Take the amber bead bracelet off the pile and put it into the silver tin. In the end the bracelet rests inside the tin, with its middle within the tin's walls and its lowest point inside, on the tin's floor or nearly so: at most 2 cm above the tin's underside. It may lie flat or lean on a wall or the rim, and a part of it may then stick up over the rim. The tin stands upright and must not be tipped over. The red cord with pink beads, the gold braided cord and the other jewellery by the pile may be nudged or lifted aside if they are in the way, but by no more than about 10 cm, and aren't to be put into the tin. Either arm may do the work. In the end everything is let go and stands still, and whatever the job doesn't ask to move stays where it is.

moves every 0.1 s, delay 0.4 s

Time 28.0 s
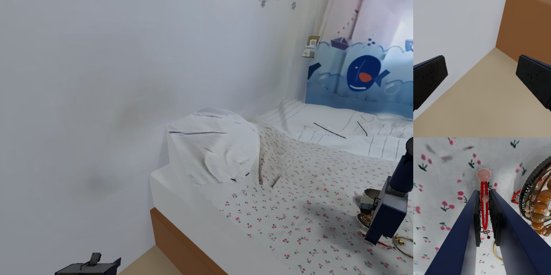C526 R620634348500600500570500572009e639595292 L402693370499568573600501501086e398642240 E500526

R502485501500497500500
R504481501500493500500
R507484503500488500500
R509490504500484500500
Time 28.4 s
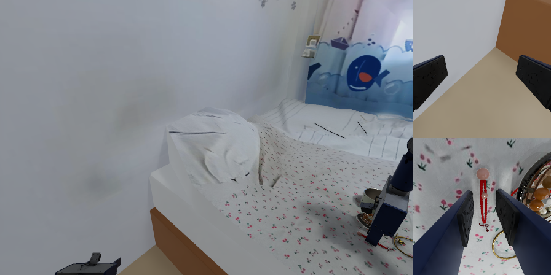C526 R620633348500600501570499571025e639594292 L402693370499568573600501501086e398642240 E500526

R510492504500484500500
R510492504501484500500
R510492504501483500500
R510492504500483500500
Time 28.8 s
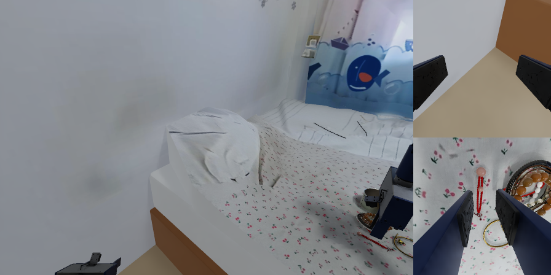C526 R622627349500600501559499581025e640590294 L402693370499568573600501501086e398642240 E500526

R510492504500483500500
R510492504500483500500
R511492504500483500500
R510492504500484500500
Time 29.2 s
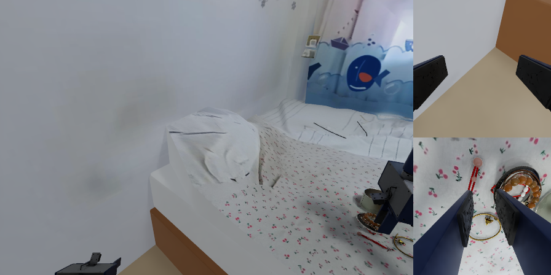C526 R626624351500600501537499593025e643585294 L402693370499568573600501501086e398642240 E500526

R510492504500484500500
R510492504500483500500
R506495502500491500500
R502498501
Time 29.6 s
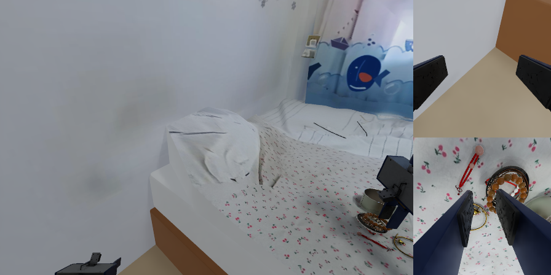C526 R631620352500600501511499599025e644580294 L402693370499568573600501501086e398642240 E500526

hold
hold
hold
R501505500
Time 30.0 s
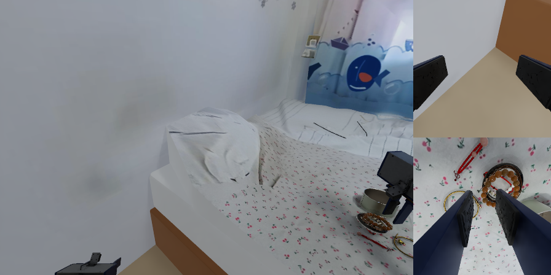C526 R634618354500600501493499600025e645577294 L402693370499568573600501501086e398642240 E500526

R502509501
R502511501
R501510501
R501508501
R501507501
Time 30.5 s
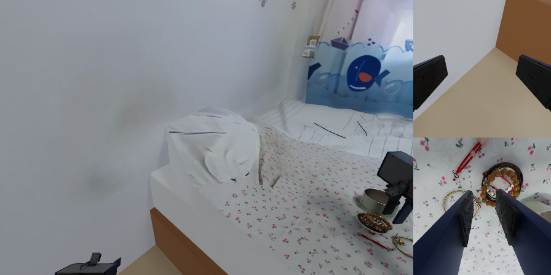C526 R634619354500600501494499600025e645577294 L402693370499568573600501501086e398642240 E500526

R501506501
R501505500
R500505500
R500506500
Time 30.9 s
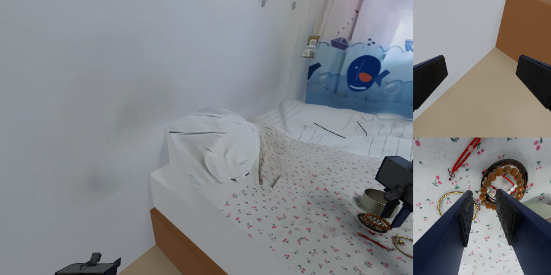C526 R634623354500600501494499600025e646579293 L402693370499568573600501501086e398642240 E500526

R500505500
R500504500
R500505500
R500505500
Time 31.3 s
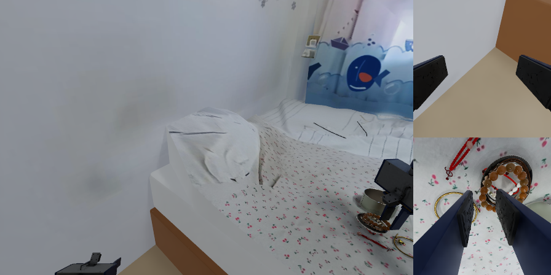C526 R635625354500600501494499600025e646580292 L402693370499568573600501501086e398642240 E500526

R500505500
R501504501500499500500
R500504500
R500505500
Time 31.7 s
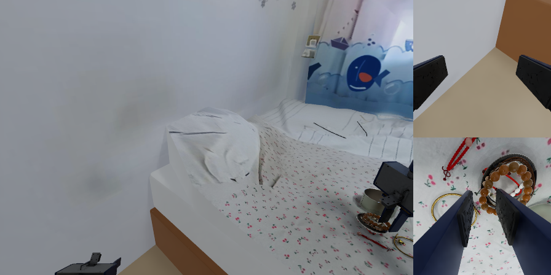C526 R635627354500600501494499600025e646581292 L402693370499568573600501501086e398642240 E500526

R500505500
R500503500
hold
hold
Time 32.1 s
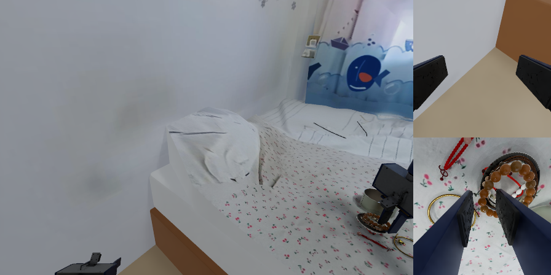C526 R635629355500600501493499600025e646582291 L402693370499568573600501501086e398642240 E500526

hold
hold
R500500500500500500484
R500500501500500500484
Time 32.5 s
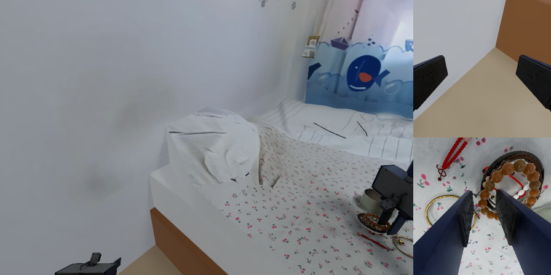C526 R635630354500600501493499600025e646583291 L402693370499568573600501501086e398642240 E500526

R500500501500500500494
hold
hold
hold
R501493501500500500505
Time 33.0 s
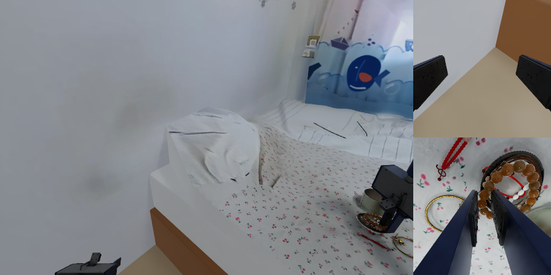C526 R635630355500600501493499600014e646583291 L402693370499568573600501501086e398642240 E500526

R501486501
R504481505500494498500
R508478509500489497500
R511476513501487496500
R513476516501485495500
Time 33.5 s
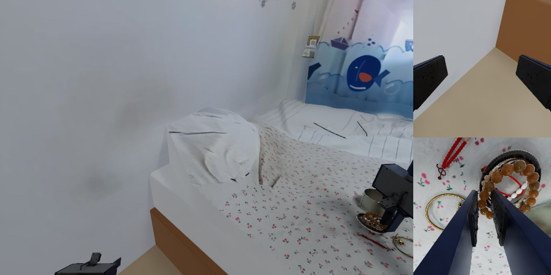C526 R635628355500600501493499600014e646581292 L402693370499568573600501501086e398642240 E500526

R514479517501485495500
R514482517501485495500
R515483517500484495500
R515483518500484495500
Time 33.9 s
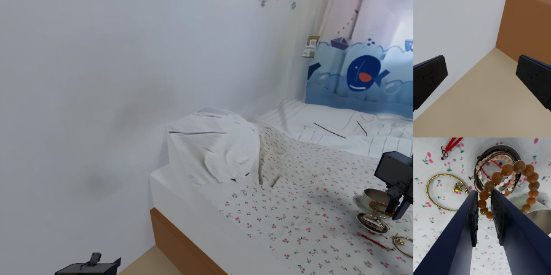C526 R639619359505600502476499597014e644574295 L402693370499568573600501501086e398642240 E500526

R515483519501485495500
R515483519501485495500
R515483518501485495500
R515482518501484495500
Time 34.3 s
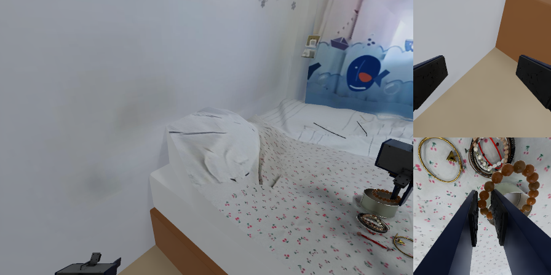C526 R646612366512599504454502589014e641566299 L402693370499568573600501501086e398642240 E500526

R508489511500491497500
R501497503
hold
hold
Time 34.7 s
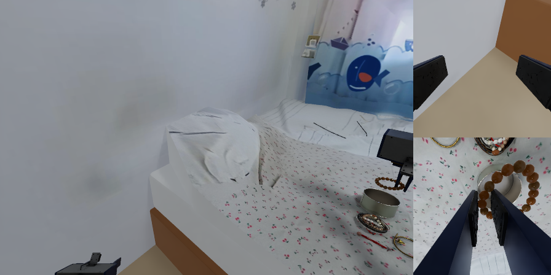C526 R652605373517598509434505575014e637559302 L402693370499568573600501501086e398642240 E500526

hold
hold
R502505502
R503511504
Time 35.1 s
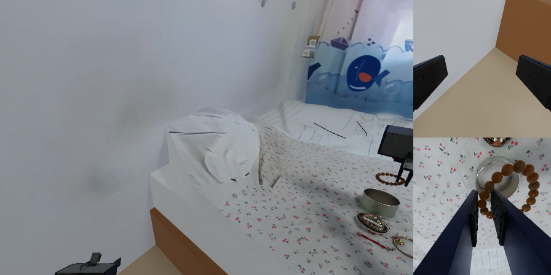C526 R653603376519598510431506572014e636556303 L402693370499568573600501501086e398642240 E500526

R503513504499500499500
R503513504
R503513504499500499500
R503514504499500498500
R502512504
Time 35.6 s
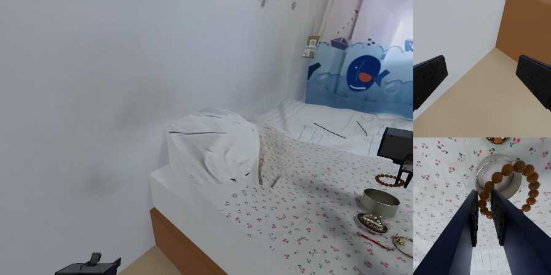C526 R654606376519598509431507572014e636556304 L402693370499568573600501501086e398642240 E500526

R501512502
R501513501
R502515501e501501499
R501515501499500499500e501500499
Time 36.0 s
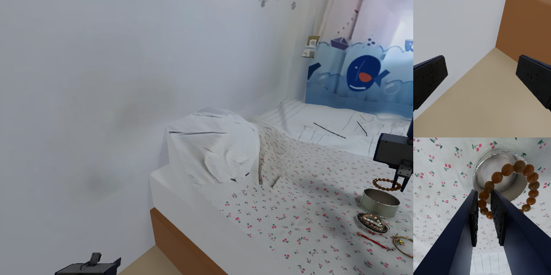C526 R656611378521597508431509572014e634558305 L402693370499568573600501501086e398642240 E500526

R501514501
R501512501
R501512501
R500507501
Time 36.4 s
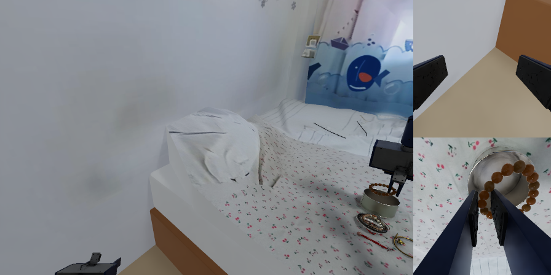C526 R656617379522597507431510572014e634560305 L402693370499568573600501501086e398642240 E500526

R500506500
R500508499
R500509499
R500508500
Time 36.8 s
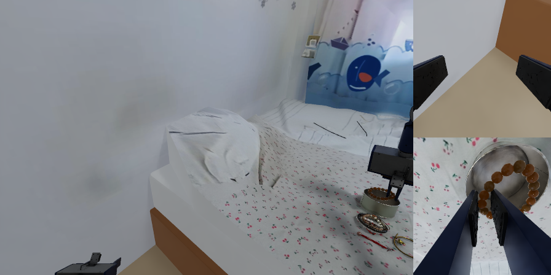C526 R657622379522597507431511572014e634562305 L402693370499568573600501501086e398642240 E500526

R500507500
R500506500
R500506499
R500505499
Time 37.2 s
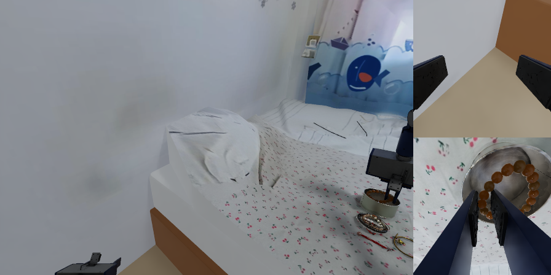C526 R656625379522597507431511572014e634563304 L402693370499568573600501501086e398642240 E500526

R500505500
R500505500
R499505500
R499505500e501497499
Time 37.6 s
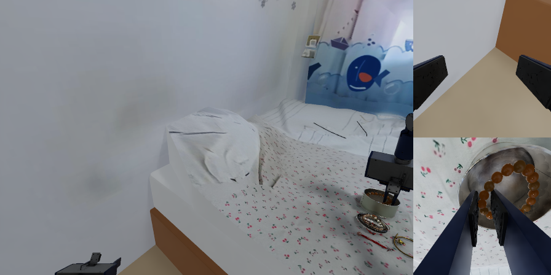C526 R656627379522597507431511572014e635565304 L402693370499568573600501501086e398642240 E500526

R500505500e502497499
R500504500
R500504500
R500504500
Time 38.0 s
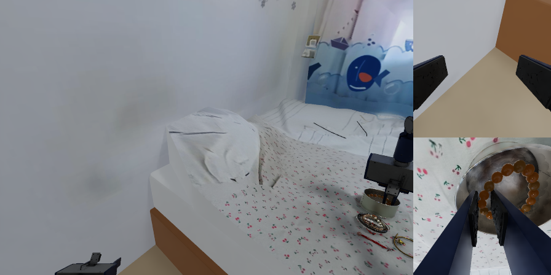C526 R656630379522597507431511572014e635566304 L402693370499568573600501501086e398642240 E500526

R500504499
R500503499
hold
hold
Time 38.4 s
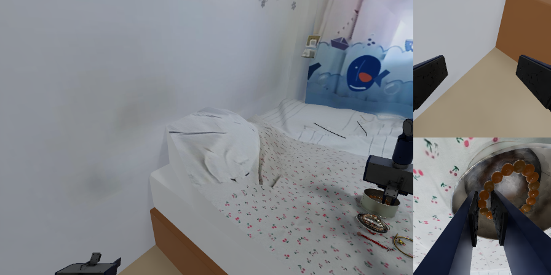C526 R656631379522597507431511572014e636566303 L402693370499568573600501501086e398642240 E500526

hold
R500500501500500500514
R500499500500500500506
hold
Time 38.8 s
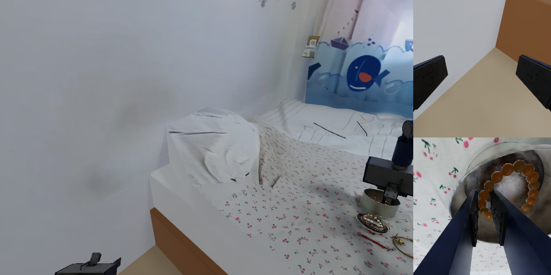C526 R656632379522597507431511572014e636566303 L402693370499568573600501501086e398642240 E500526

R500499500
R501491501
R501483502
R499471503
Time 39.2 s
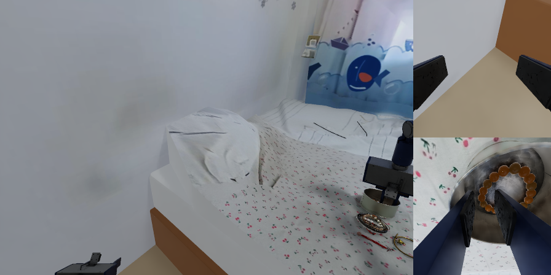C526 R656632379522597507431511572021e636566303 L402693370499568573600501501086e398642240 E500526

R497462504
R494456495
R491454485
R495473489
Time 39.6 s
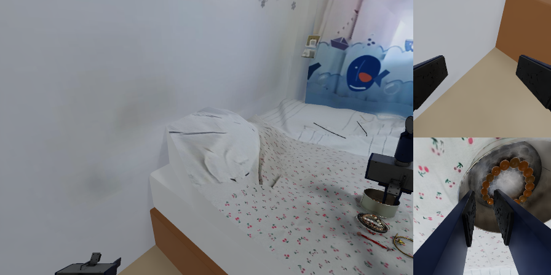C526 R657627379523597507432511572020e635563303 L402693370499568573600501501086e398642240 E500526

R499492497
hold
hold
hold
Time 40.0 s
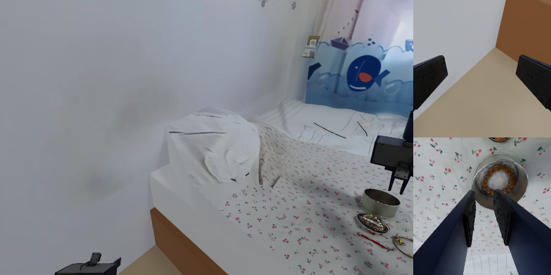C526 R654610376522597507431511572020e635556303 L402693370499568573600501501086e398642240 E500526

hold
hold
hold
hold
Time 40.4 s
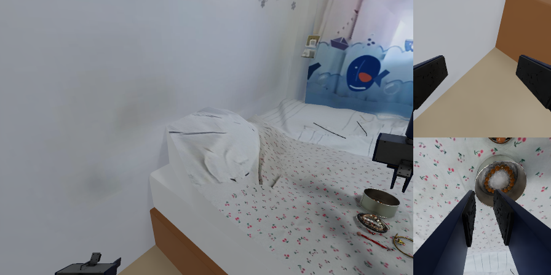C526 R654609376522597507431511572020e636556303 L402693370499568573600501501086e398642240 E500526

hold
hold
hold
hold
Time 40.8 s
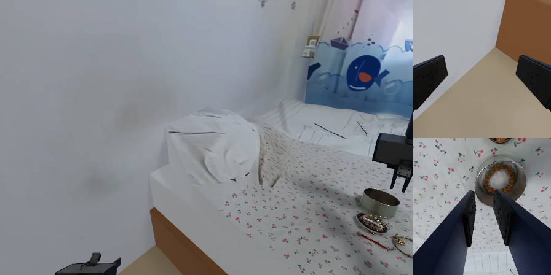C526 R654609376522597507431511572020e636556303 L402693370499568573600501501086e398642240 E500526

hold
hold
hold
hold
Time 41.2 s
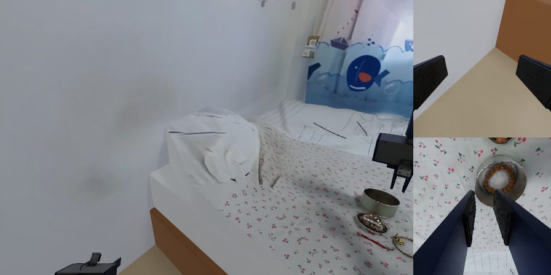C526 R654609376522597507431511572020e636556303 L402693370499568573600501501086e398642240 E500526

done
